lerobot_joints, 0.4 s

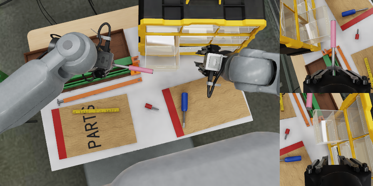R joints 60 12 -127 130 47 -41 2, 383 -258 248, 43 13 -89, 86 -35 37, 27. L joints 5 -55 44 -104 19 36 71, 429 9 250, 14 -30 -94, -88 41 -26, 9. Camera 120 1 1197, 20 -5 -98, -25 -97 0
{"right_j1.pos": 60.0, "right_j2.pos": 12.5, "right_j3.pos": -126.8, "right_j4.pos": 129.7, "right_j5.pos": 47.2, "right_j6.pos": -40.7, "right_j7.pos": 1.6, "right_grip.pos": 30, "left_j1.pos": 4.6, "left_j2.pos": -55.1, "left_j3.pos": 43.7, "left_j4.pos": -104.4, "left_j5.pos": 19.4, "left_j6.pos": 35.8, "left_j7.pos": 70.8, "left_grip.pos": 10}

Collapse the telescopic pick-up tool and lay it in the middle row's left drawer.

{"right_j1.pos": 55.8, "right_j2.pos": 25.2, "right_j3.pos": -121.9, "right_j4.pos": 132.3, "right_j5.pos": 64.7, "right_j6.pos": -40.5, "right_j7.pos": 15.8, "right_grip.pos": 31, "left_j1.pos": 4.6, "left_j2.pos": -55.1, "left_j3.pos": 43.8, "left_j4.pos": -104.4, "left_j5.pos": 19.4, "left_j6.pos": 35.8, "left_j7.pos": 70.8, "left_grip.pos": 0}
